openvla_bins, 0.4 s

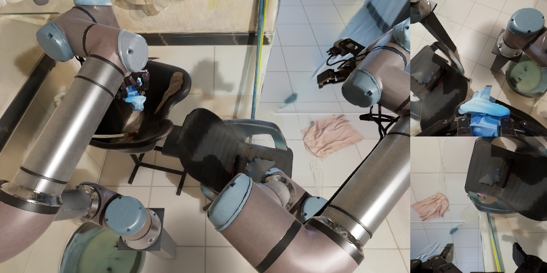R 421 -169 774, 0 10 99, -100 -2 0, 88. L -225 -118 767, 12 65 75, -92 36 -17, 34. Camera 1689, -2 -54 -84

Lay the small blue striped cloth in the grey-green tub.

128 128 128 128 128 128 255 73 127 88 128 124 127 0
